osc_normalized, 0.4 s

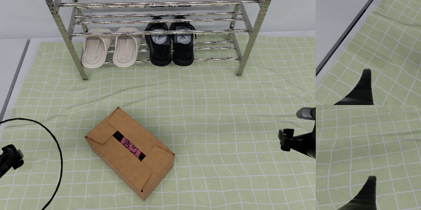R 267 -324 210, 65 -9 -76, -13 -99 0, 80. L 216 435 219, 56 34 -75, 52 -86 0, 79. Camera 6 50 777, 54 -2 -84, -3 -100 0

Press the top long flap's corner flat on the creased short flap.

[0.000, 0.000, 0.000, 0.000, 0.000, 0.000, -0.60, 0.003, 0.000, 0.003, -0.003, -0.001, 0.009, -0.61]
